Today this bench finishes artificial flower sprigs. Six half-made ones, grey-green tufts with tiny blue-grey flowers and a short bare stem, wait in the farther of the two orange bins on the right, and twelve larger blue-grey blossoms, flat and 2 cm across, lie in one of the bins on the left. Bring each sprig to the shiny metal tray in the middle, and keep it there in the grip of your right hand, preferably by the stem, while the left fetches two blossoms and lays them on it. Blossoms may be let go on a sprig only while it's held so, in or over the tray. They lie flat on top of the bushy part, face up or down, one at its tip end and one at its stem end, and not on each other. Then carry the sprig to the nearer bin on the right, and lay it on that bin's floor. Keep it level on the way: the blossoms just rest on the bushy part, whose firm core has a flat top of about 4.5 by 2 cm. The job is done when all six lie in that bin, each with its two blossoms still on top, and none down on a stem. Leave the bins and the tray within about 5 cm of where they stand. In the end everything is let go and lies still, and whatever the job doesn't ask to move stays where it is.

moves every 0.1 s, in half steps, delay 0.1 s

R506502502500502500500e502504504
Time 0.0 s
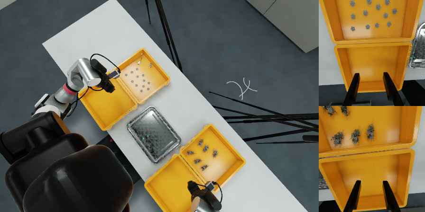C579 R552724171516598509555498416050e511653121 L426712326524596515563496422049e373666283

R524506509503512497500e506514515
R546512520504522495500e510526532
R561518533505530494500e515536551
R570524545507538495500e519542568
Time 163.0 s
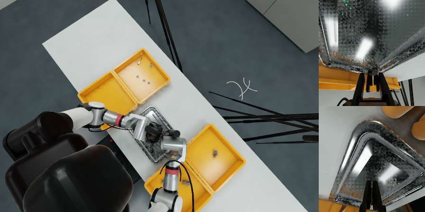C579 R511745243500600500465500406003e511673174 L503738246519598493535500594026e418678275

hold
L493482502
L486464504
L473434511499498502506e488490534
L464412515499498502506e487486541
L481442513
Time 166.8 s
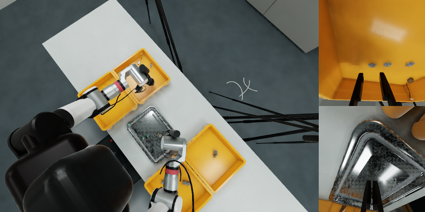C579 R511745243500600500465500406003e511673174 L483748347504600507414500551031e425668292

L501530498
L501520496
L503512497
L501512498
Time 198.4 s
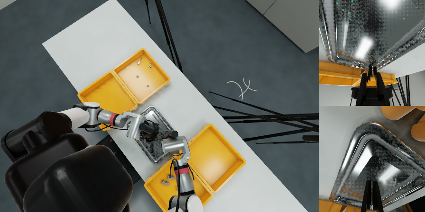C579 R512744242500600500465500406003e529657177 L498731248520598492535500594021e413679275

L503496500500500500510
hold
hold
hold
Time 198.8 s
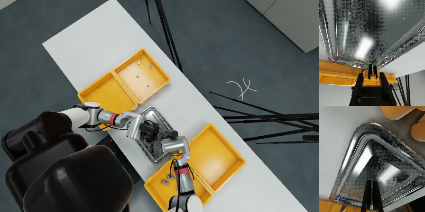C579 R512744242500600500465500406003e529657177 L498730248520598492535500594031e413679275

hold
L503502513500496500500e500500503
L513506544502486501500e503498505
L523510592506470502500e510496510
L530512636510456503500e513492516
L525512671510444503500e515490520
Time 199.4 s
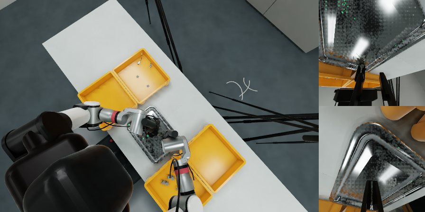C579 R512744242500600500465500406003e529657177 L502732265519598500516497599031e415678277

L513508700510434503500e516488524
L495506719510426503500e518486525
L474504723506422502500e520484527
L449504715502418501500e518484528
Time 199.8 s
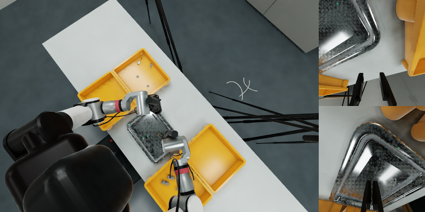C579 R512744242500600500465500406003e529657177 L501734308512598514464491593031e419675281

L428504703500416500500e518482528
L412508676497418500500e517482527
L400514646492420501500e517482527
L399520613488426498500e515482526
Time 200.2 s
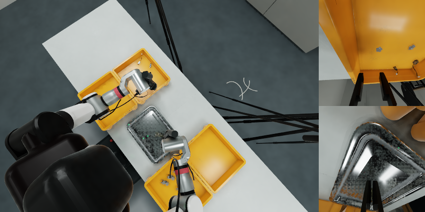C579 R512744242500600500465500406003e529657177 L483736345502599515417493556031e422672287

L404524584487432497500e511484522
L414528556484440497500e510484519
L429526535485450496500e510486516
L446524518488460495500e505490512
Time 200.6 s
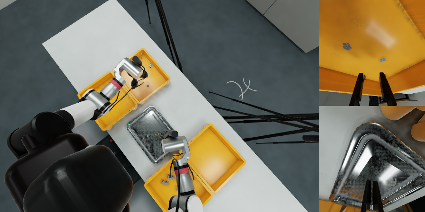C579 R512744242500600500465500406003e529657177 L465742357499600505401499515031e424669290

L462520508491472498500e504492508
L481512505496484499500e505494507
L493502505498494499500e502496504
L499498504
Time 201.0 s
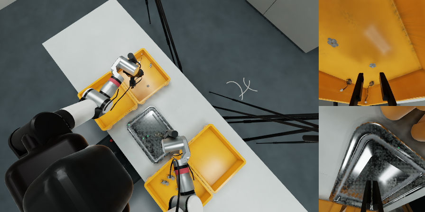C579 R512744242500600500465500406003e529657177 L460745358500600500400500501031e425668292

L499498504
hold
hold
hold
hold
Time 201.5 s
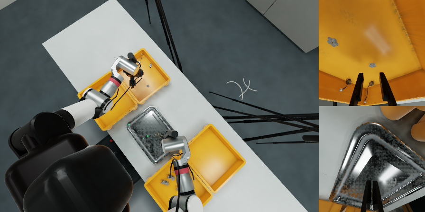C579 R512744242500600500465500406003e529657177 L460745358500600500400500501031e425668292

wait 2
L500512500
L499524502
L500528500
L500526503
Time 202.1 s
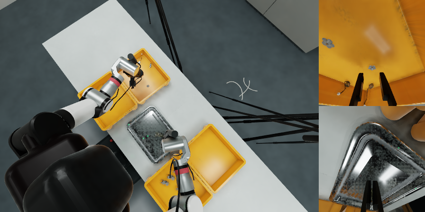C579 R512744242500600500465500406003e529657177 L460749359500600500400500501031e426666293

L500526503
L500518503
L502510501
L502508501
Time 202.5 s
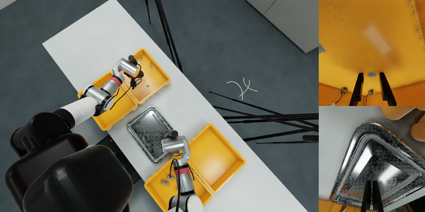C579 R512744242500600500465500406003e529657177 L460753359501600500400501501031e427664295

L500506500502500501482
L500502500502500501482
L500502497499500502490
L500502497499500502495
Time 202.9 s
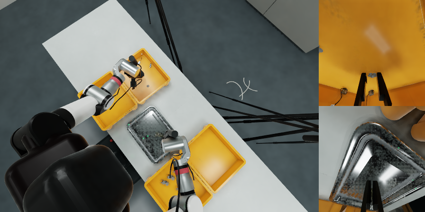C579 R512744242500600500465500406003e529657177 L460754359500600500400500501019e428664295

L500502497500500500495
L500502497500500500495
L500484497499500502505
L498466499
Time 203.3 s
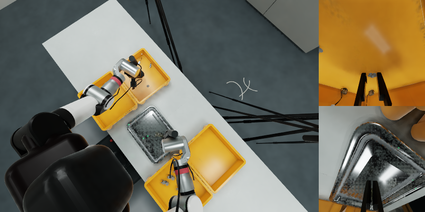C579 R512744242500600500465500406003e529657177 L460752359499600500400499501019e427665294

L502432494
L504410485
L505444491
L501486498
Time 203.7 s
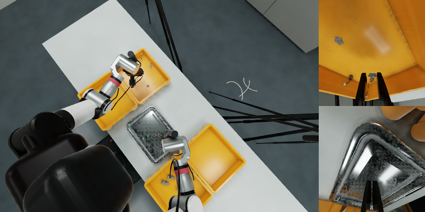C579 R512744242500600500465500406003e529657177 L461738358500600500400500501018e425668291

L498502496
hold
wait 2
L503498500501504498500e497502497
L515492497506512499500e495504496
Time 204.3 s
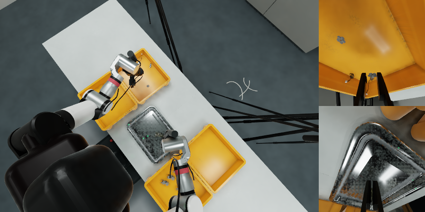C579 R512744242500600500465500406003e529657177 L461739357500600500400500502018e425669290

L532486493509524502500e495506493
L552480484512538502500e496506492
L568478471514548501500e493510489
L579478451514556501500e491512485
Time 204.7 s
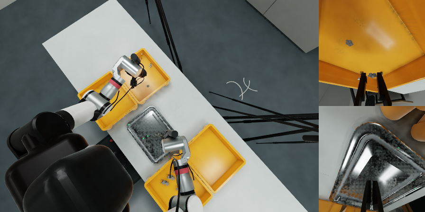C579 R512744242500600500465500406003e529657177 L471735354500600509404497527018e423671288

L590480426514566501500e490514481
L598486397513574500500e488514480
L598492366510578500500e487516479
L588498340507582501500e485516477
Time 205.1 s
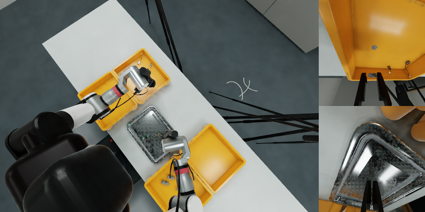C579 R512744242500600500465500406003e529657177 L491731333506598517430492571018e421674284

L575502315503584500500e484516476
L556506297500584497500e481516476
L532506288497580497500e479514475
L510504290494576498500e479514478
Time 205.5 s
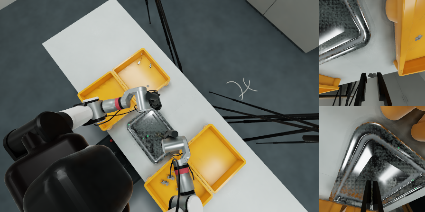C579 R512744242500600500465500406003e529657177 L504732292516598510483492598018e417676280

L493500302493570496500e481512479
L479496324491560495500e481510482
L472494355490548497500e484508484
L474492393491534498500e489506488
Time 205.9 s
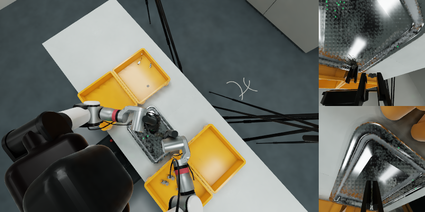C579 R512744242500600500465500406003e529657177 L500731256520598496527498596018e414678276

L484494438496520499500e495502493
L494498476498508499500e497500497
L498500496
hold
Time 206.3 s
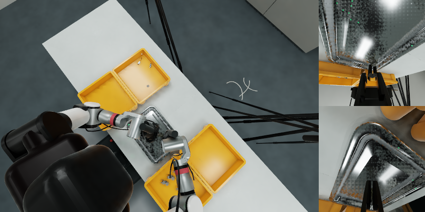C579 R512744242500600500465500406003e529657177 L498731248520598492535500594018e413679274

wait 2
L508508496
L518516494
L523518491500500497500
L523516491
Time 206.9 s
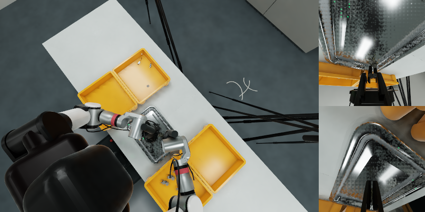C579 R512744242500600500465500406003e529657177 L501733247521597492535500594018e415679274

L520518491e521494509
L523516491e523492513
L517512498501502498500
L508510499
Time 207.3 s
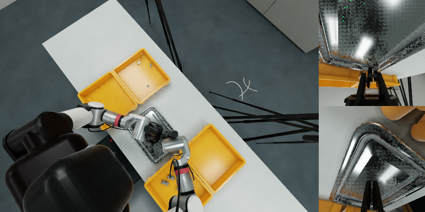C579 R512744242500600500465500406003e529657177 L505737246522597492535500594018e418678274

L505510497
L504506498498500499514
L504500498498500499507e505496509
Le504496511
